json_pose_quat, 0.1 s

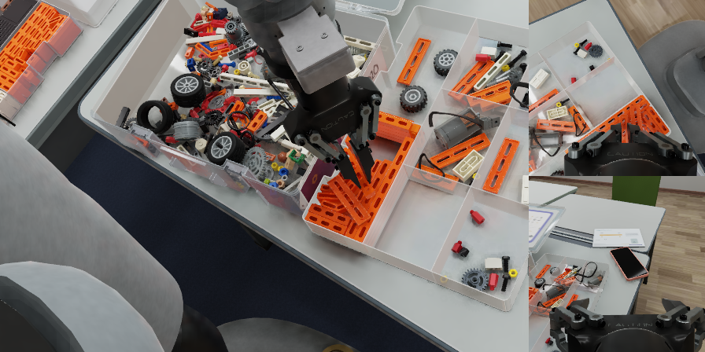R 301 -333 183, 79 19 -58, 26 -97 3, 101. L 288 -70 63, -17 -16 -97, -83 56 5, 10. Camera 67 -355 715, 24 50 -84, 50 -80 -33
{"right": {"position": [0.301, -0.333, 0.183], "rotation": [0.047, -0.881, -0.123, -0.454], "gripper": 0.101}, "left": {"position": [0.288, -0.070, 0.063], "rotation": [0.112, 0.468, -0.876, 0.031], "gripper": 0.010}}

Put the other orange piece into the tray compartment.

{"left": {"position": [0.288, -0.070, 0.050], "rotation": [0.113, 0.470, -0.875, 0.031], "gripper": 0.000}}
